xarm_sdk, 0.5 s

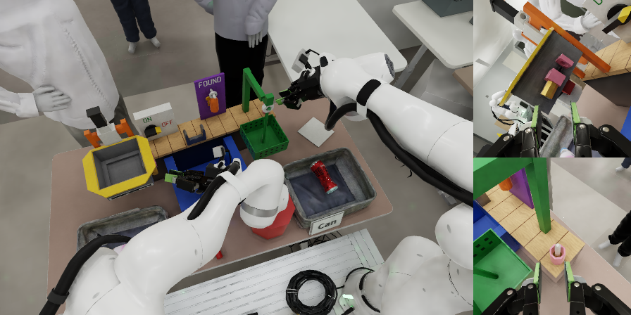R 638 -292 262, 48 58 -66, 78 -63 1, 32. L 468 124 238, 46 89 6, 61 -27 -75, 37. Camera 53 45 988, 48 -15 -86, -29 -96 0
right.set_servo_cartesian([638.5, -292.2, 261.9, 179.5, -48.7, 51.3])
right.set_gripper_position(312)
left.set_servo_cartesian([467.7, 124.2, 237.8, -85.6, -41.6, -30.4])
left.set_gripper_position(362)

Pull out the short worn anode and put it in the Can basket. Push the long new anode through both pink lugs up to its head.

right.set_servo_cartesian([646.7, -294.2, 264.5, 179.7, -50.0, 51.1])
right.set_gripper_position(307)
left.set_servo_cartesian([454.3, 114.8, 251.7, -89.2, -5.5, -37.5])
left.set_gripper_position(335)
